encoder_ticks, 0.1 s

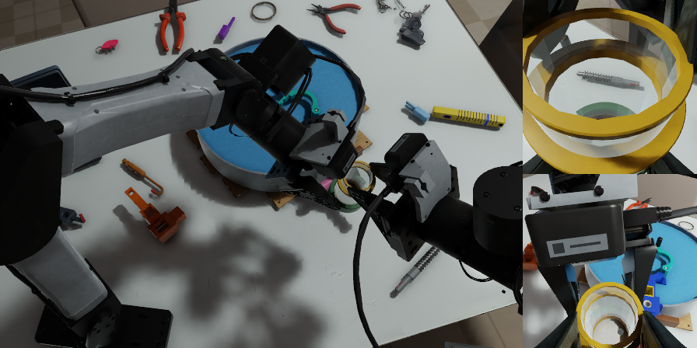R joints 53 41 26 -6 0 -4, 179 -59 219, 56 75 -34, 81 -58 7, 39. L joints -39 97 68 -38 50 68, 203 -31 157, -29 -75 -59, -90 42 -9, 52. Camera -88 -1 737, 46 12 -88, 13 -99 -7
2654,2511,2347,1984,2046,2000,39,1603,3156,2817,1617,2618,2821,52

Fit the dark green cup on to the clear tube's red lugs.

2777,2524,2341,1992,2261,2117,27,1600,3157,2823,1611,2604,2819,40
